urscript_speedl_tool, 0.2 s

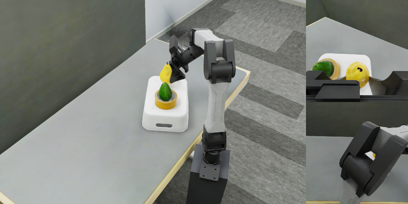R 88 840 1079, -76 65 3, 4 1 100, 68. Camera 979, 0 68 74, 100 0 0

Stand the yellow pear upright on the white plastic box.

speedl(in_tool([-0.025, 0.002, 0.021, 0.00, 0.00, 0.00]), a=5)
rq_move(42)
